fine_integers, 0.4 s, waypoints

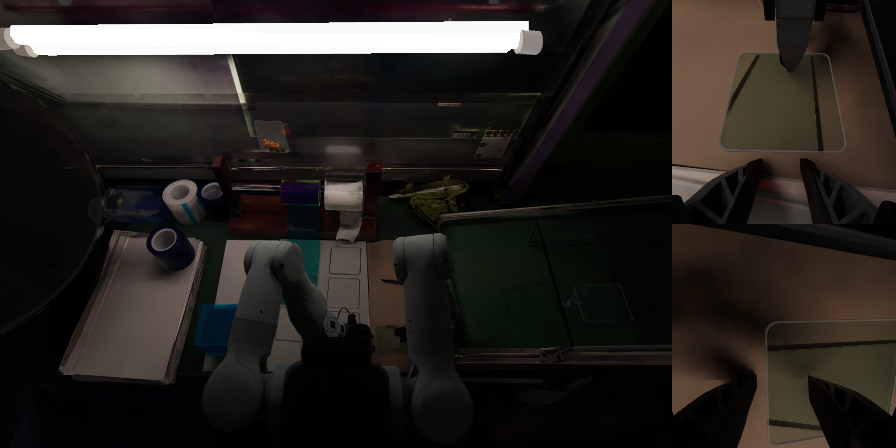R 245 -223 20, -2 18 -98, -11 98 18, 39. L 232 -97 14, 6 -65 -76, -99 -10 0, 29. Camera -100 -18 1278, 53 3 -85, 3 -100 -2
24523,-22315,1982,1736,-31153,-2770,3872,23246,-9672,1404,19147,-17263,7029,2922

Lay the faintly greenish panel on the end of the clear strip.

24487,-21384,2006,1735,-31157,-2820,3960,23304,-10483,1439,19217,-17266,6988,3000
